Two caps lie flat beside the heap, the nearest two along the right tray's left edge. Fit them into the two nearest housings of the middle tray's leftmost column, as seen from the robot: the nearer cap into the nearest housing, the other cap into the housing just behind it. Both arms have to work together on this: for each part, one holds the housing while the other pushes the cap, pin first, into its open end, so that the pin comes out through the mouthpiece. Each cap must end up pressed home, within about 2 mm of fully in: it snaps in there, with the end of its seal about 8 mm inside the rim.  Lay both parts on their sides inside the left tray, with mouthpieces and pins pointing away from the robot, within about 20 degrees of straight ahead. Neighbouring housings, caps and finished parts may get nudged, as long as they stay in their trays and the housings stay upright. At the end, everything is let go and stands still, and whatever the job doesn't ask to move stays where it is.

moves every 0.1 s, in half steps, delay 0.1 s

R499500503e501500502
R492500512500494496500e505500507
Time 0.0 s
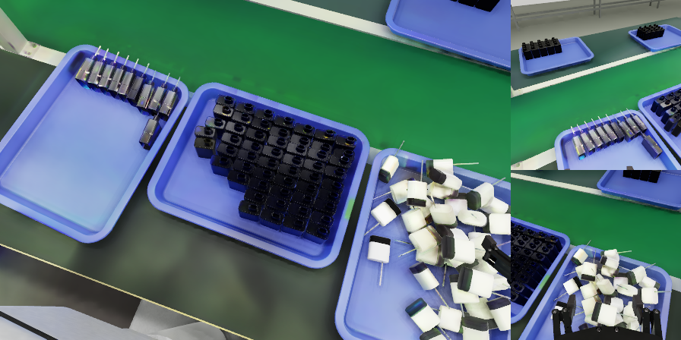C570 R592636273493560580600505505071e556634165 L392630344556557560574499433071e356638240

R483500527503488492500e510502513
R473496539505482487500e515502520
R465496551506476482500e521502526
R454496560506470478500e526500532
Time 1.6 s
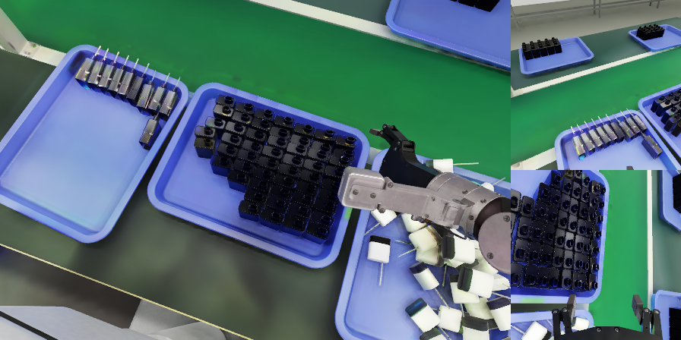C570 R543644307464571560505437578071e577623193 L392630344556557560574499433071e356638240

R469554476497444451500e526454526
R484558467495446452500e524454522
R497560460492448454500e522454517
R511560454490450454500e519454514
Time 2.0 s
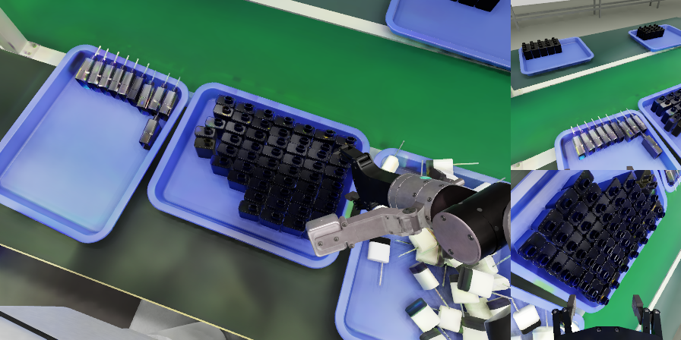C570 R539654302468583546460445573071e582615197 L392630344556557560574499433071e356638240

R525556451489454457500e516456508
R536552446487458462500e514458503
R542548444485460465500e511460500
R549542445484464467500e510464498
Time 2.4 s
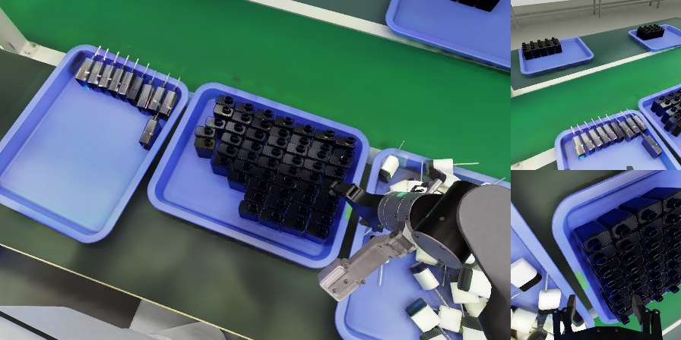C570 R544666292482594530425467558071e585607198 L392630344556557560574499433071e356638240

R550536447483468470500e507468497
R549530452485472474500e507472495
R546524455487478479500e503476492
R541518459489482483500e502480490
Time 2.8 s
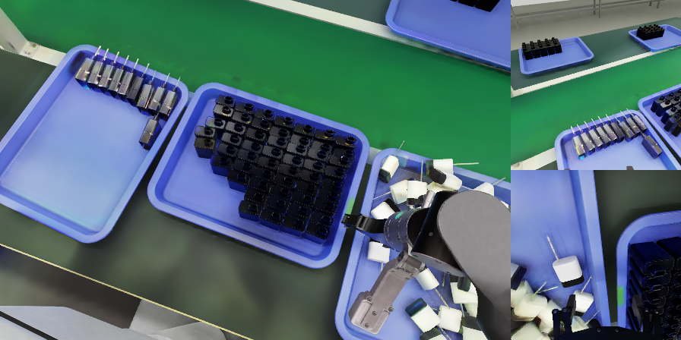C570 R555674280497599516409491540071e586601198 L392630344556557560574499433071e356638240

R534514467490486487500e501484493
R523510477492490490500e501488497
R514504486495494493500e501492497
R508500494e501496497
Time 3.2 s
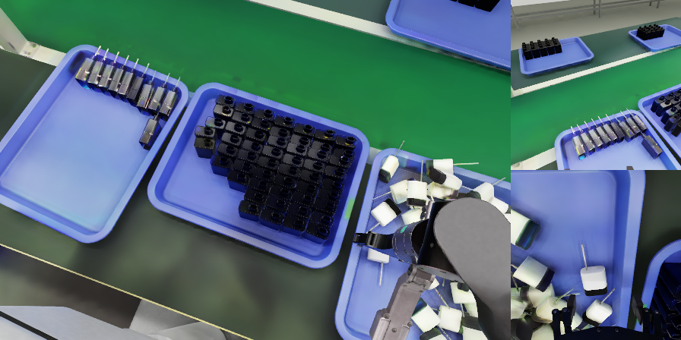C570 R559676275503599510406500533071e586598197 L392630344556557560574499433071e356638240

R504500498
hold
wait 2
L504502500e501500502
L517504504500506500500e501502508
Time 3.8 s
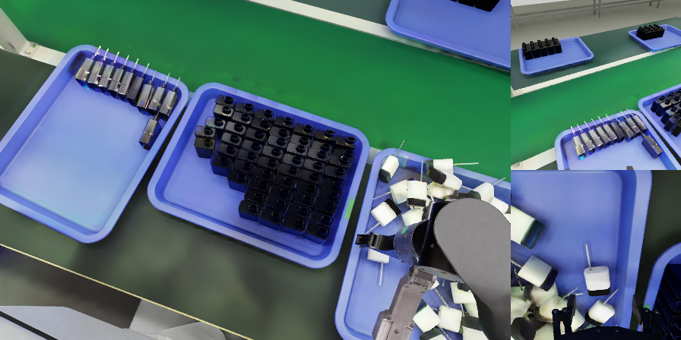C570 R560676275504599510406500533071e586598196 L392630344555557561574500433071e356638240

L535510507499512498500e502502516
L552514511501518497500e504502524
L568518513500522496500e505504533
L582520514500528496500e506502541
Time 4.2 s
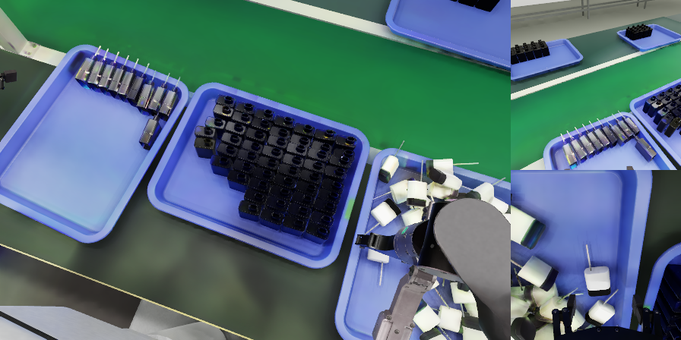C570 R560676275504599510406500533071e586598196 L400632345562556555567499426071e356638244

L593522511501532497500e506500547
L602526505500534500500e508500551
L607528501500536500500e509498553
L609530496503538501500e510494554
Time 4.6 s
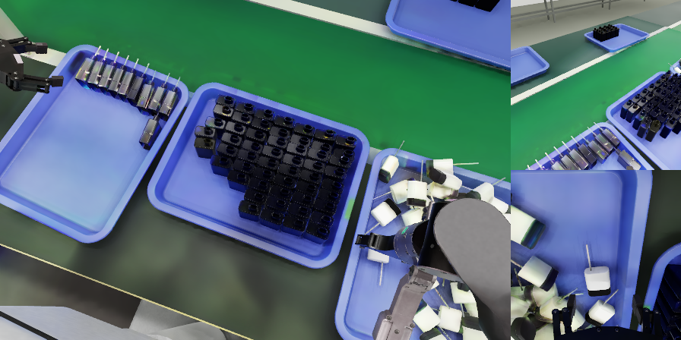C570 R560676275504599510406500533071e586598196 L422638347574555538546498411071e358638254

L608534490501538502500e510490554
L603538483502538504500e510488554
L596540480502538506500e510484554
L585542476500536506500e509482553
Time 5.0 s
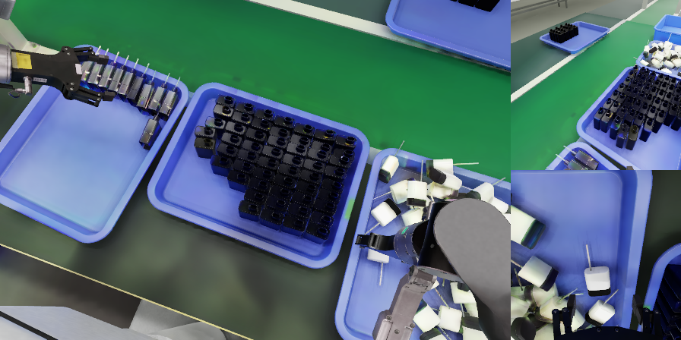C570 R560676275504599510406500533071e586598196 L440645344580556520524500403071e360636263

L574544474501534508500e508478551
L562548472501532508500e506476547
L551548472500528511500e507476543
L537548474500526511500e505476539
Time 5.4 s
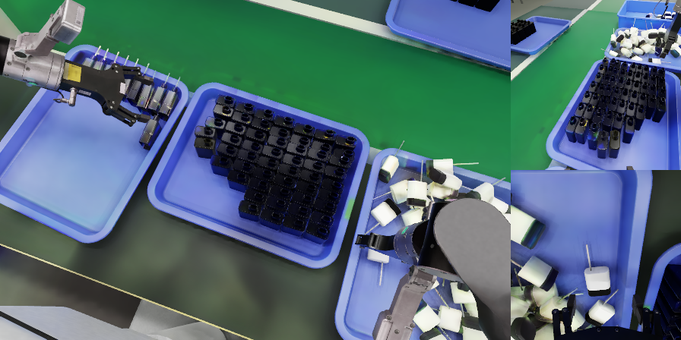C570 R560676275504599510406500533071e586598196 L455654339580561501501501400071e361632272

L528544478502524510500e503476533
L518544480500518511500e503478529
L511538485499516509500e503480523
L505530487500512506500e501484519
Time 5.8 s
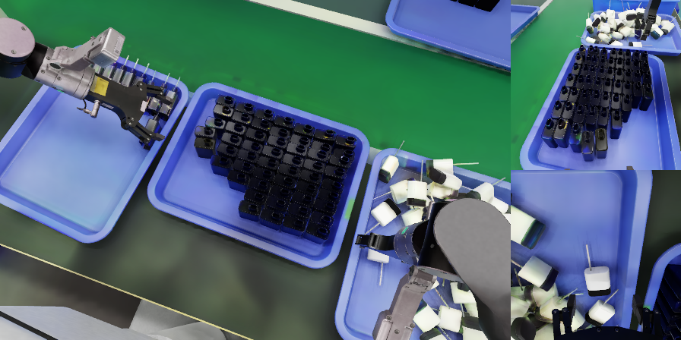C570 R560676275504599510406500533071e586598196 L460664333574566488484501401071e362628279

L501522491500508506500e501488513
L500512496500506504500e501492508
L500504500e500496504
hold
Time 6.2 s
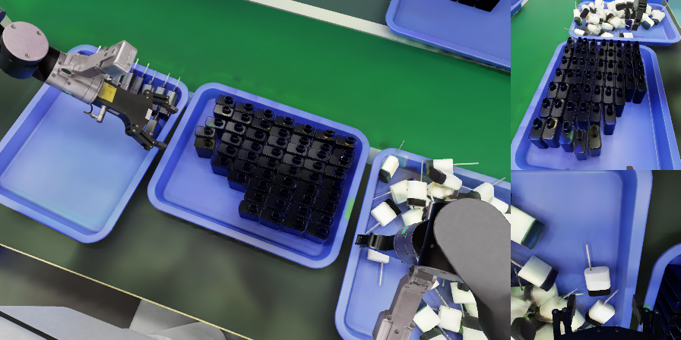C570 R560676275504599510406500533071e586598196 L460667332571568485480500402071e362626281

hold
hold
hold
R502506490496496502460 L510508498500498489460
R508512482493492503460 L520514496498496479460
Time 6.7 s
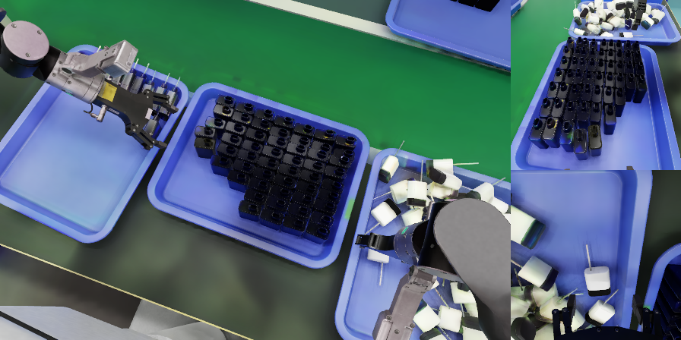C570 R560676274503600509405500531060e586598196 L461667332573566486480501402060e362627280

R511516478493492503460 L521522493494494474460
R512518478492492501469 L521520493494494474474e498514484
R512518478490492502481 L522522495495494476486e499512487
R511518478491494504491 L521524493493496479495
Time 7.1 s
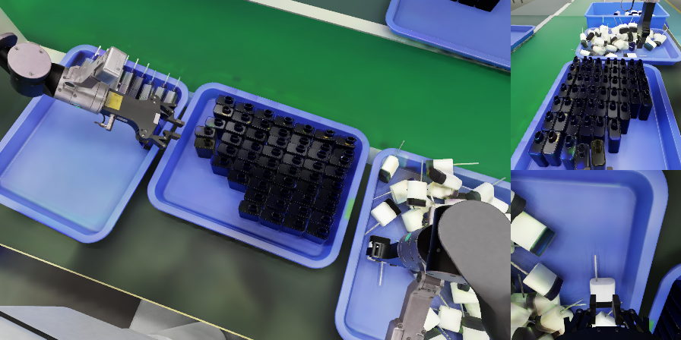C570 R562679270502600504403501525013e586597196 L466670332585551487484502401016e363631277

R507518484494496502500e503490501 L520520492493496479500
R505518487496496502500e501488502 L517518495494496481500
R507516495 L516514498496496484500
R506516498 L518512497496496486500
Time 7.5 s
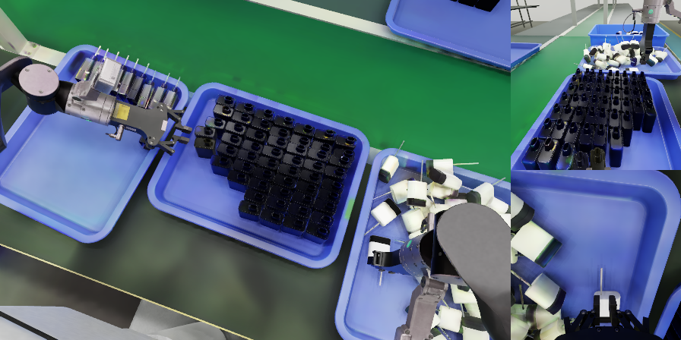C570 R563683268500600501402500521011e587597196 L470674331591539487486501401016e365635275

R501518497 L518510497497496488500
R499518498 L516508498498496490500
R499516498 L516504498497498493500
R499516498 L514504498e504500505
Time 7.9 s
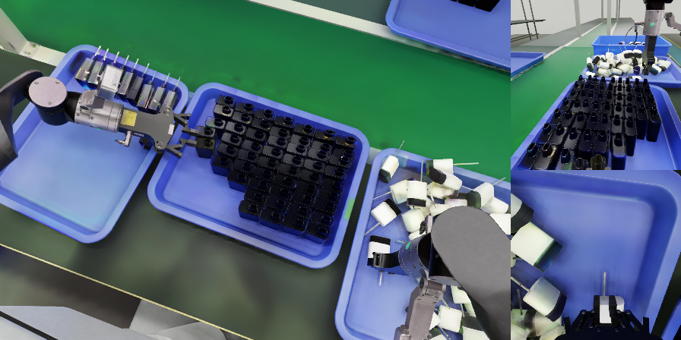C570 R563686268500600501402500521011e587597196 L473675330594533489488500401016e367637274

R499514498 L514504498498500496500e502498506
R499510498 L506502500
R500508500 L506500500
R500510500 L510500498
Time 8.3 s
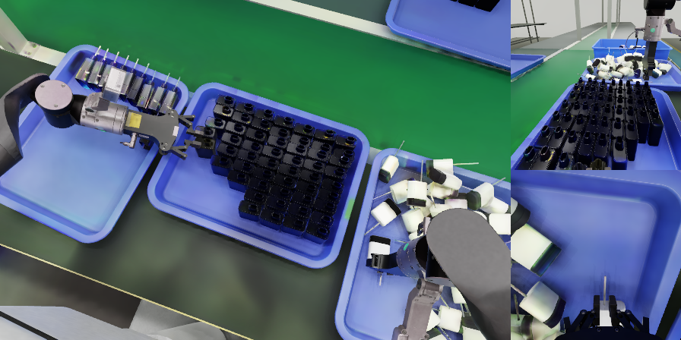C570 R563688268500600501402500521011e587598197 L475676330594531488488500401016e368637274

R498510501e501494508 L512500497
R497510499e501492508 L512500497
R502506504 L511500500
R503506503 L510500498
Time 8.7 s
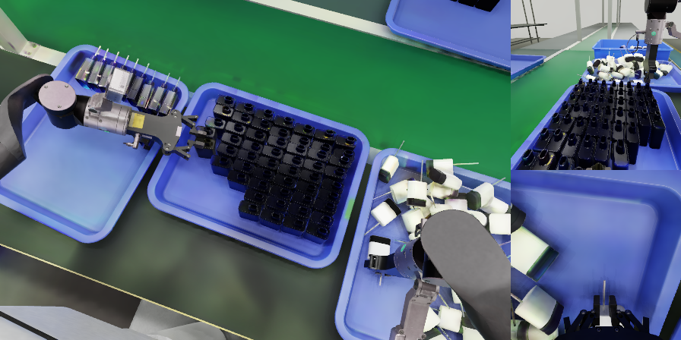C570 R563690267500600500402500521011e587597198 L477675330594531488488500401016e368638274

R501508502 L510502498
R500508500 L510502498
R499508498 L510500498
R499508498 L509500501
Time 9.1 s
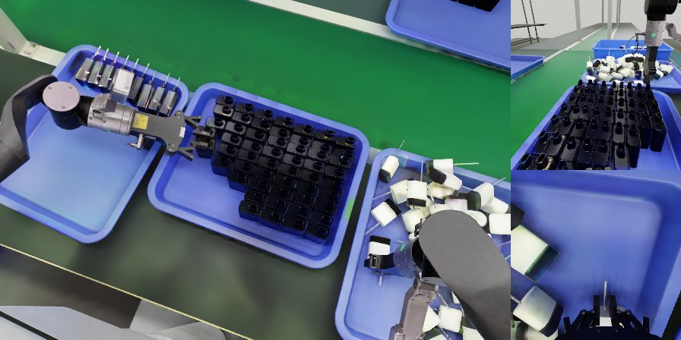C570 R563691268500600501402500521011e587598198 L478676329594531488488500401016e369638275

R499510498 L510500498
R500510500 L510502498
R500510500 L510502498
R500506500 L506500500
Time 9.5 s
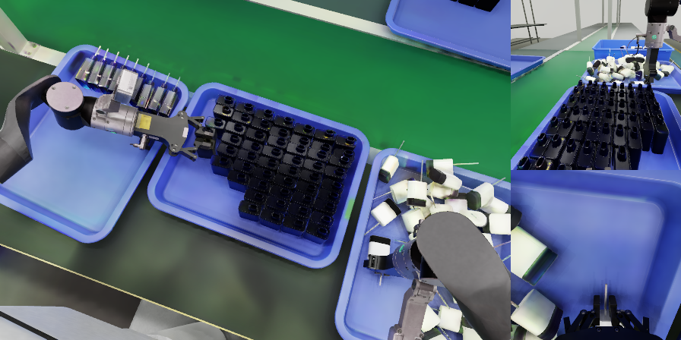C570 R563692268500600501402500521011e587598198 L480676329594531488488500401016e370639275

hold
hold
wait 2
R500500500500500500489 L502500499500500500484
R500500500500500500489 L502500499500500500484
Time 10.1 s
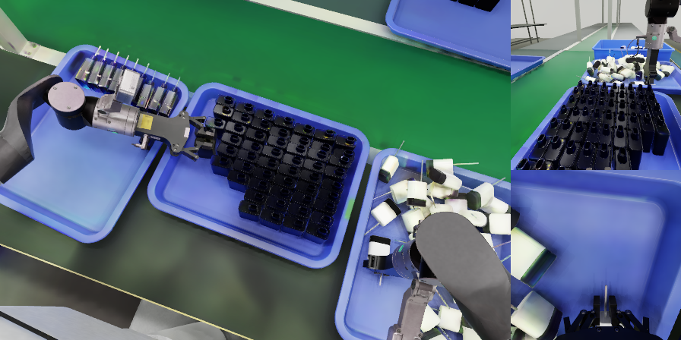C570 R563693268500600501402500522005e587598198 L480676329594531488488500401011e370639275

R500500500500500500495 L500500500500500500490
L500500500500500500490
L500500500500500500490
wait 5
R496500469500502500499e499488477
R487496412500506500499e496462432
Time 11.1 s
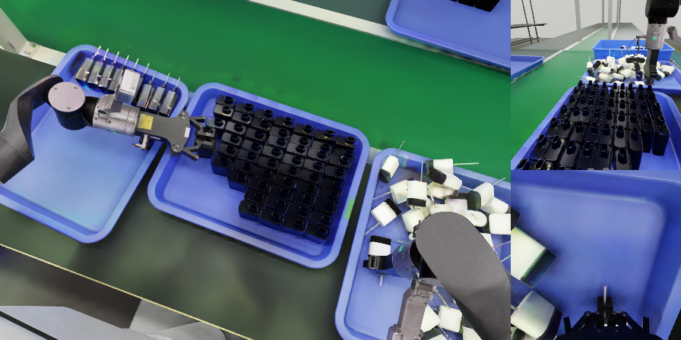C570 R563693266500600501403500522002e586596196 L480676329594531489488500401011e370639275

R480494394498506501499e491452421
R486496434e494472455
R494498481
hold
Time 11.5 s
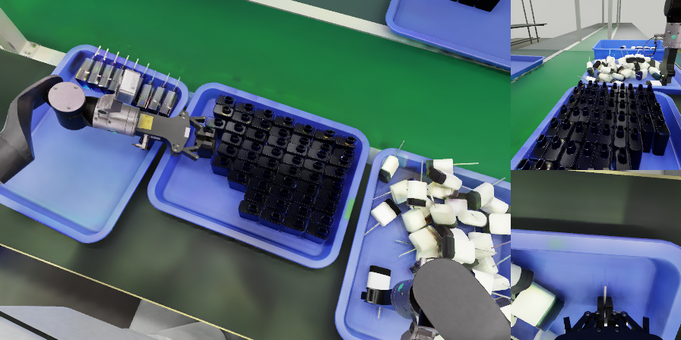C570 R561692253500600500403500525002e586591187 L480676329594531489488500401011e370639275

hold
hold
hold
R496498502500500500540
R494498502500500500540
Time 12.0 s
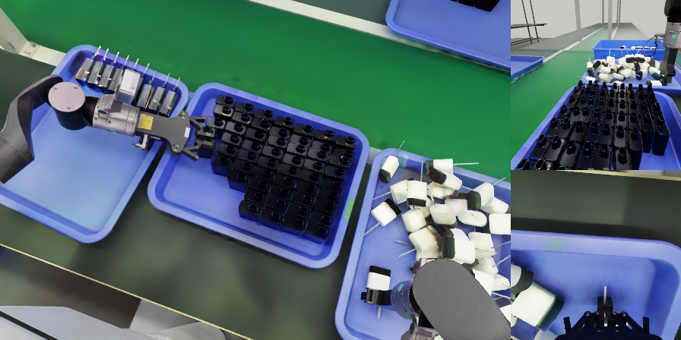C570 R560692253500600500403500525009e586591187 L480676329594531489488500401011e370639275

R493498503500500500538
R491500504500500500519
R489500505500500500507
R488500503
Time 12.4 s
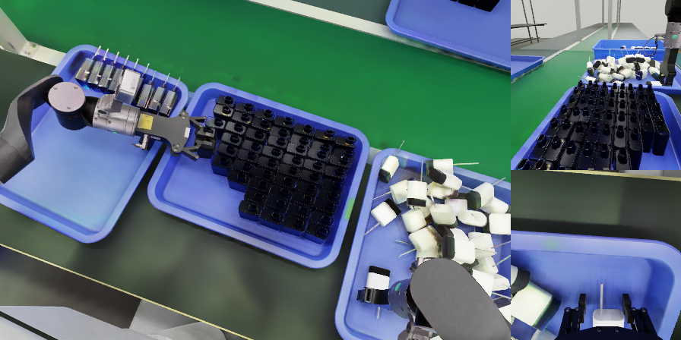C570 R559692253500600500403500525046e586592187 L480676329594531489488500401011e370639275

R492498501
R496500502
hold
hold
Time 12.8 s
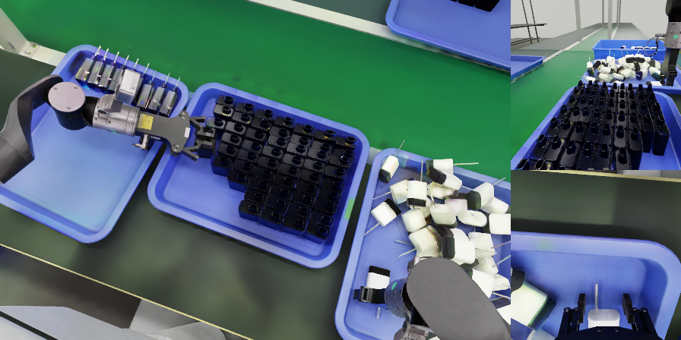C570 R558692253500600500403500525047e586593188 L480676329594531489488500401011e370639275

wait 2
R509500527e504514520
R523500577e506534556
R526498593e506538567
R514496559e502522540
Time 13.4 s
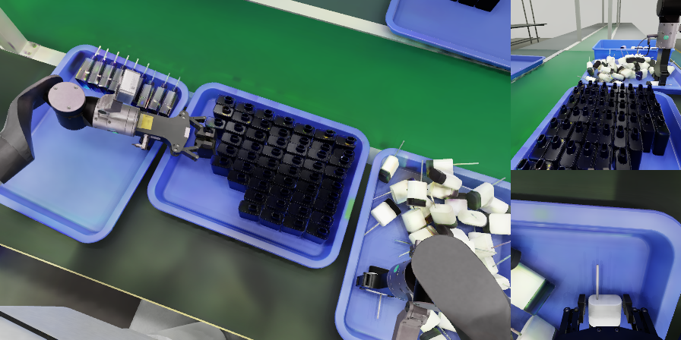C570 R561692264500600500403500525047e586596194 L480676329594531489488500401011e370639275

R503498518
hold
hold
hold
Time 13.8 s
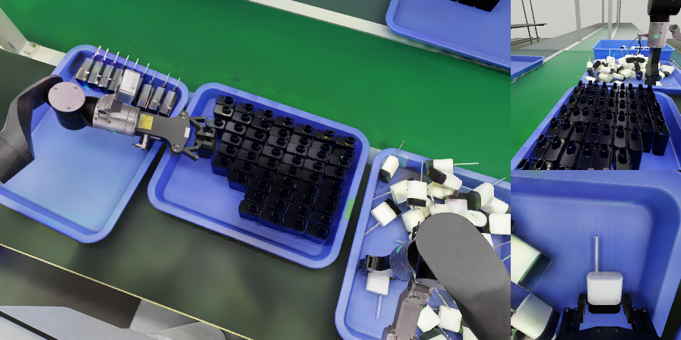C570 R562691267500600500403500525047e587598198 L480676329594531489488500401011e370639275

R499500498500500500460
R499500498500500500460
R500500500500500500464
R500500500500500500464
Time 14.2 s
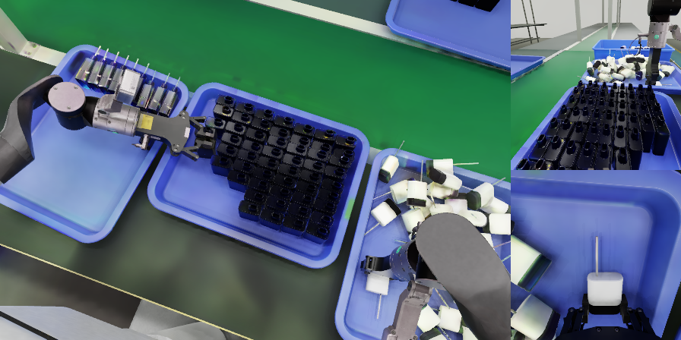C570 R562691267500600500403500525037e587598198 L480676329594531489488500401011e370639275

R500500500500500500464
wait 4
R500488500 L499490498
R500476500 L501478497
R501468502 L499470498
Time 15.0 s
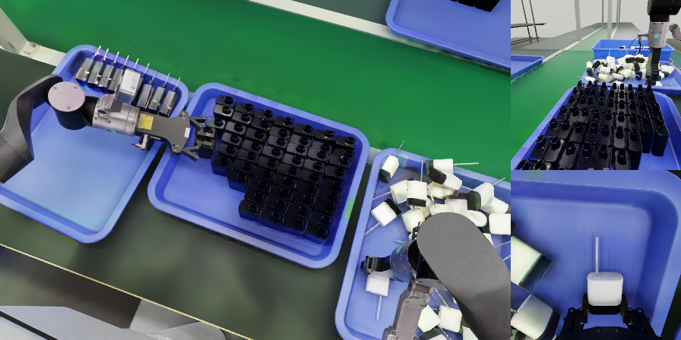C570 R561690266500600500403500525037e587597197 L480674329594531488488500401011e370639275

R501468502 L497470499
R501468502 L497470499
R502468504 L499470498
R502468504 L499470498
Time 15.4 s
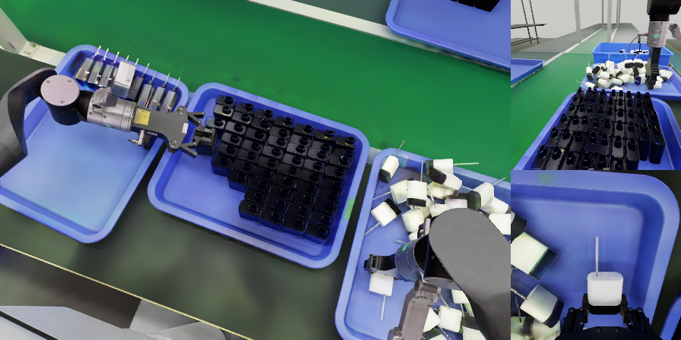C570 R561684266500600500403500525037e587596196 L480668328594531488488500401011e368637275

R502470504 L500470500
R500472506502500499490 L500472500
R499474509504502500490 L501472502
R495476513505504502490 L501474502
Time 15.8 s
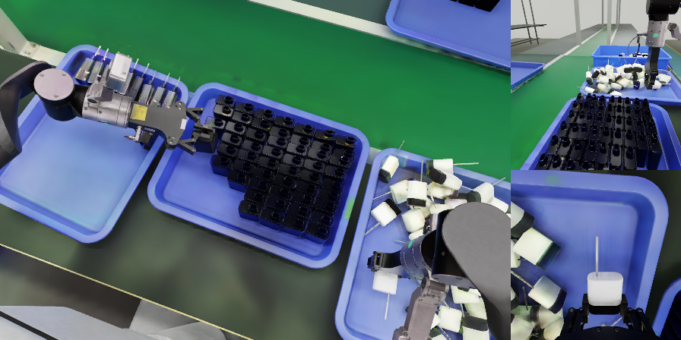C570 R561678267500600501403499526037e587594195 L480664328594531488488499401011e367636275

R493478516505506502490 L501474502
R491482521508506503490e501486502 L500472500508502499490
R488484524509508505490e501486502 L501470502516504498490
R492484523509508505490 L501470502517504499490
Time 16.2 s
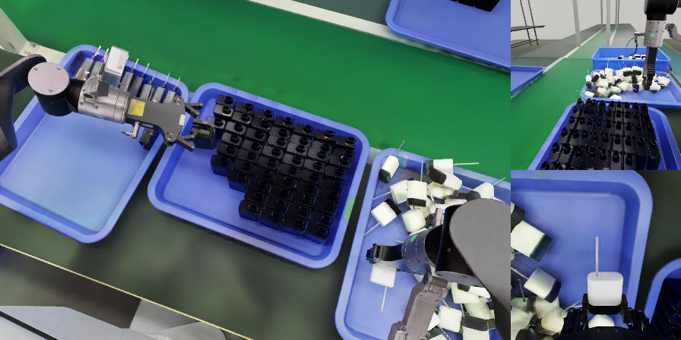C570 R559675271497600505405495530037e587593195 L481659328594532488486505401011e366634276

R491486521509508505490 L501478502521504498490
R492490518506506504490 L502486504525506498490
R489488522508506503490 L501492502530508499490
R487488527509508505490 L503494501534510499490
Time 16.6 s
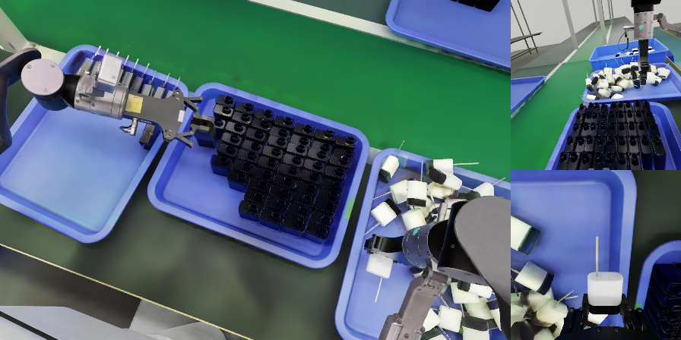C570 R558673274494599510406492534037e587592195 L481656328594532490483519403010e365633276

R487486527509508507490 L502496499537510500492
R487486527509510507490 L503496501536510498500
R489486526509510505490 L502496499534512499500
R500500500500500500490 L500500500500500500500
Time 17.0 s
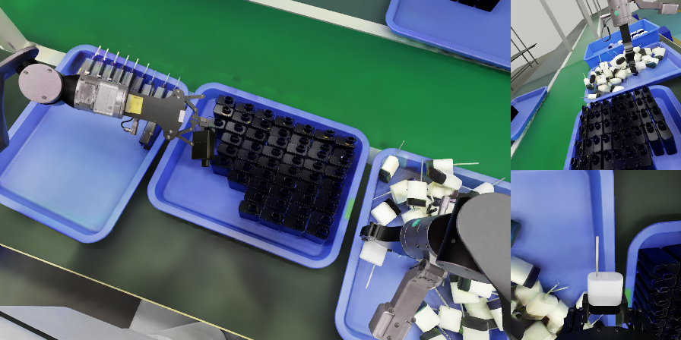C570 R555670279491598517410485540037e587592195 L481655329593535492476546414000e364633277

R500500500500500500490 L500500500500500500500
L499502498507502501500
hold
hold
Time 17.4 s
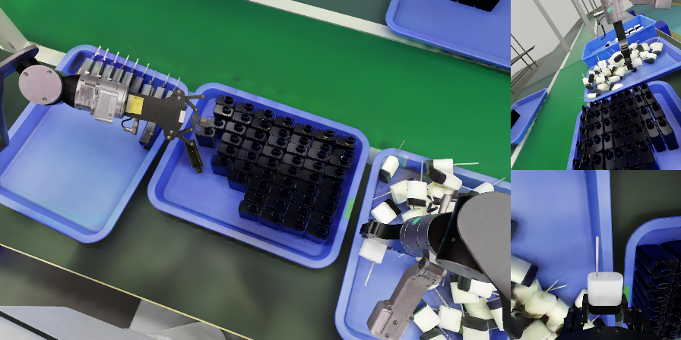C570 R556670279491598516409485540037e587592195 L482655329593535492476546414000e364632277

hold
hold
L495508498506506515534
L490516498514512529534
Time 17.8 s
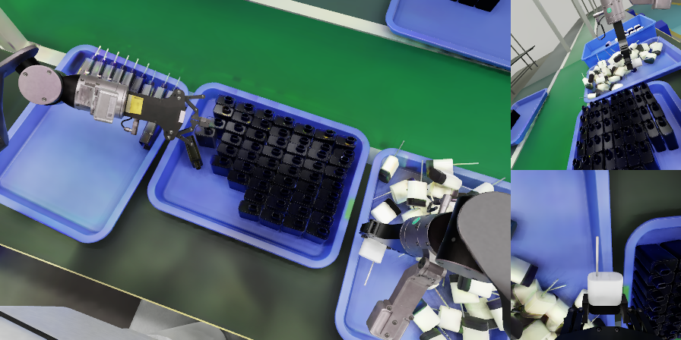C570 R555670279491598517410485540037e587592195 L481656328593537492474546415003e364632278

L491510499517514532527
L491508499517514532509
L490510498516514534500
L490510498516514534500
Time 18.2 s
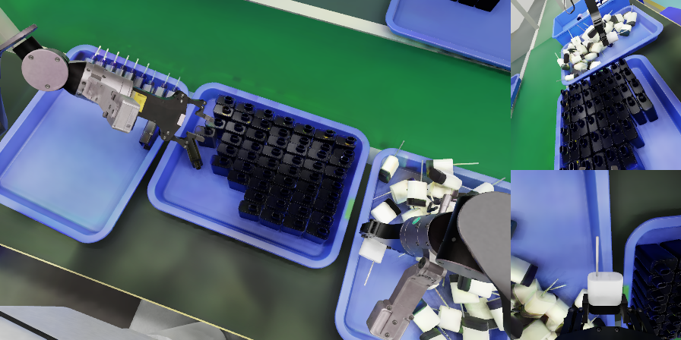C570 R555670279491598517410485540037e587592195 L478660328578562489453546424033e366627284

L492508497517516532500
L492508497517516532500e516460543
L492510497516514534500e517454545
L489510500517514536500
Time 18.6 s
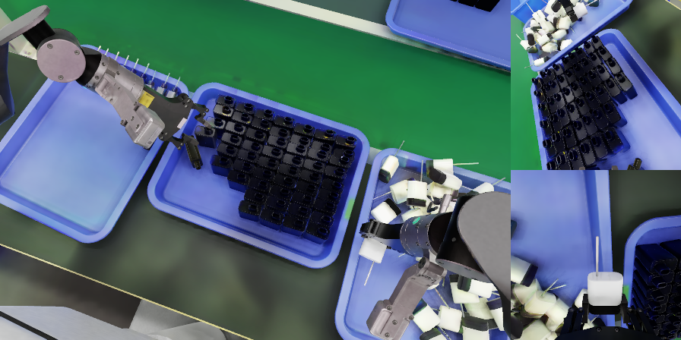C570 R555670279491598517410485540037e587592195 L475664327559580490435540435033e370622291

L493508499516514533500
L496508495515514531500
L498506496510510520500e515458531
L498504496509510518500e512450530
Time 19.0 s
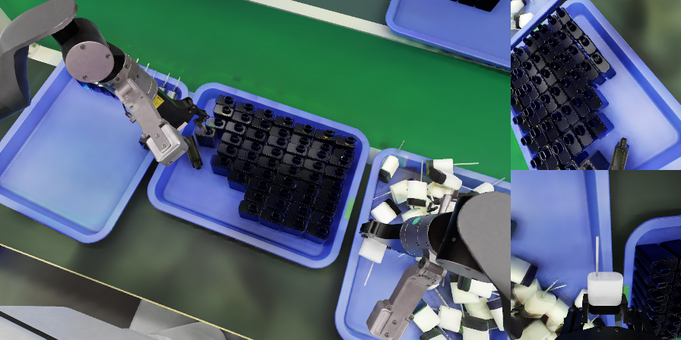C570 R555670279491598517410485540037e587592195 L474666327542590494424532444033e375617297

L486506504512508523500
L493506499512510523500
L498506496510510520500
L497506497509508518500e521456524
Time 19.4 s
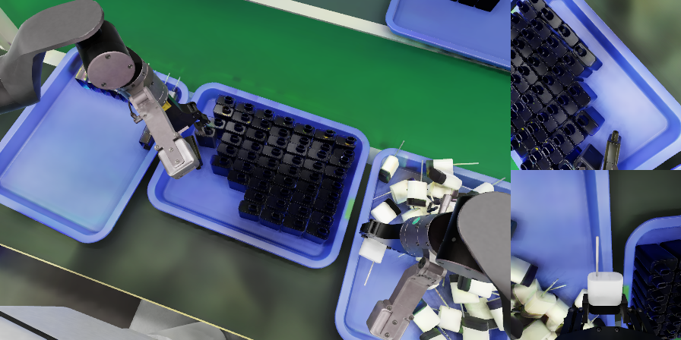C570 R555670279491598517410485540037e587592195 L472668327526596499416523451033e379609303

L496504500509506516500
L496502500507506517500
L497502499505506511500e517462515
L496502502505506511500
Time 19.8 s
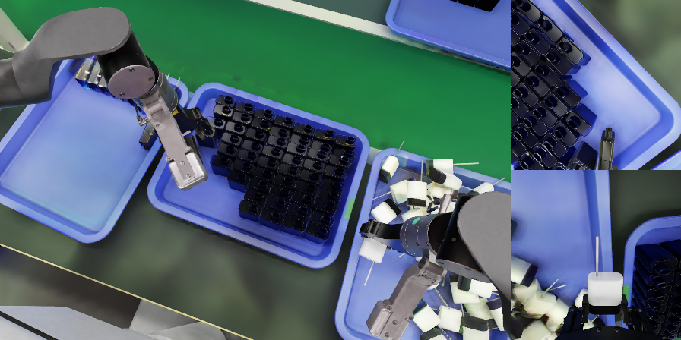C570 R555670279491598517410485540037e587592195 L471669326517598502412517455033e383603306

L494504502508506514500
L496506500508506514500
L496504500506506515500
L496504500505506513500e527458513
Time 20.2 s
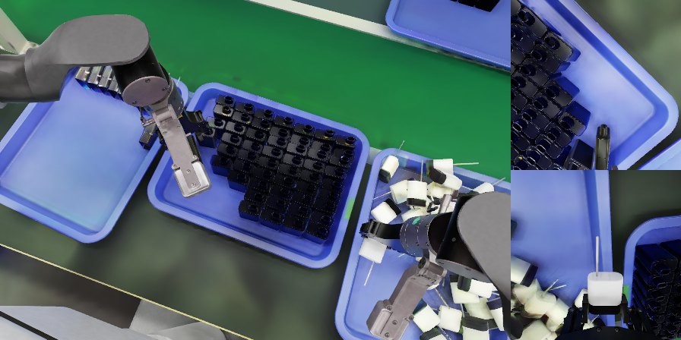C570 R555670279491598517410485540037e587592195 L470670326507600507409509460033e387597309

L496504502508506514500
L494504502509506516500
L496504500507506517500
L496502502505504511500
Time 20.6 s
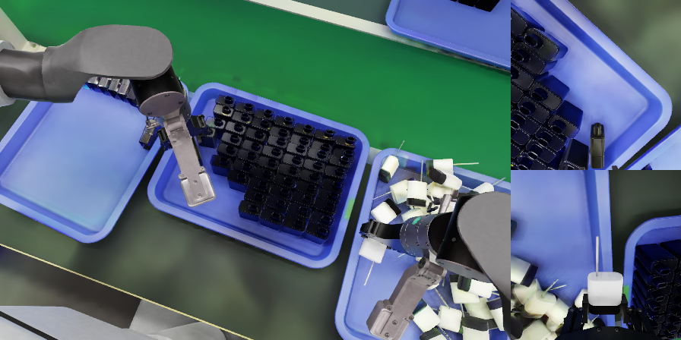C570 R555670279491598517410485540037e587592195 L469671326497599512407502464033e392591311

L498500501502502506500
Le507482501
Le504484500
hold
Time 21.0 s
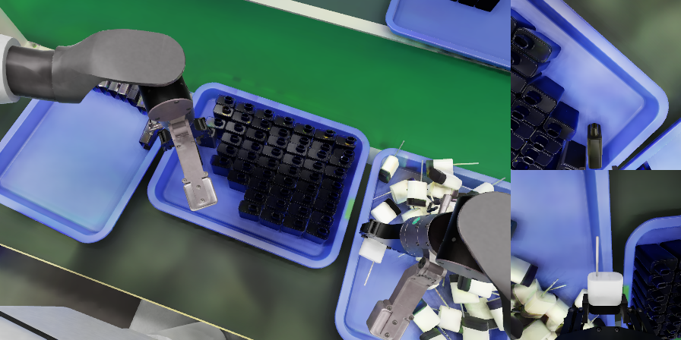C570 R555670279491598517410485540037e587592195 L469672326495599512406500465033e395588311

hold
hold
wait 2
L503512501
L503522503
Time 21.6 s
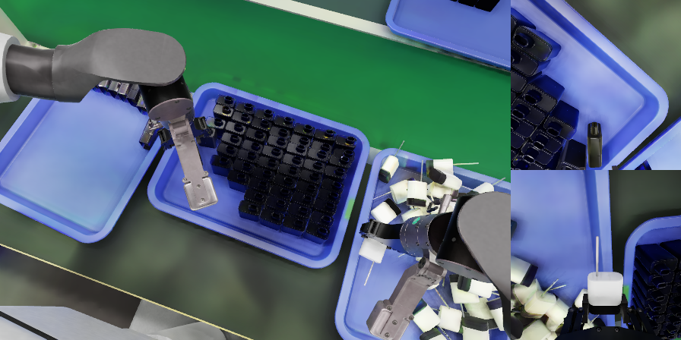C570 R555670279491598517410485540037e587592195 L469672327495599513406500465033e395587312

L501528502500502500500
L500528500e513476501
L499526498e518468501
L497518508
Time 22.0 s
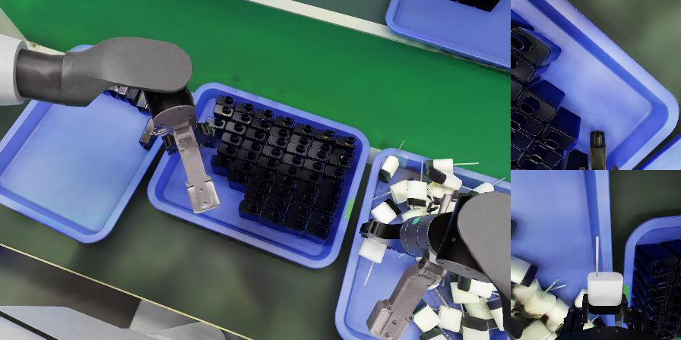C570 R555670279491598517410485540037e587592195 L470677327496599512406500466033e397586312

L498516505503502501500
L501516502e513482501
L499512498e515474500
L497508503
